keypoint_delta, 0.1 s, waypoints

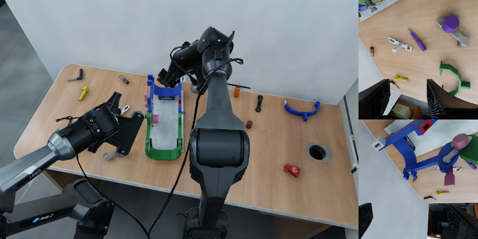R -20 568 571, -46 78 43, -55 14 -83, 90. L -201 639 432, -21 81 55, -38 45 -81, 45. Camera 807, 1 82 57, 100 -1 0

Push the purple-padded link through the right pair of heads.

R500499500503500504498502496 L493503499504508482491504496
